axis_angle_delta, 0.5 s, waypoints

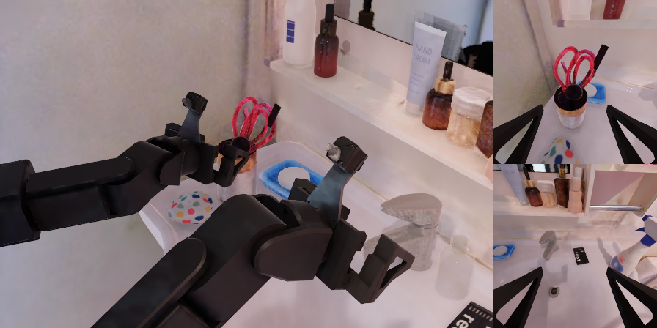R 443 -239 233, 92 -3 -39, -2 -100 3, 99. L 493 169 133, 91 32 -28, 33 -94 0, 97. Camera 52 -587 636, 47 71 -52, 84 -55 0

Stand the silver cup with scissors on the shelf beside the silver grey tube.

right position: 0.1 0.1 0.2
left position: -1.1 0.1 -4.7; rotation: 0.03 0.02 1.00 3.9; gripper: 9.8
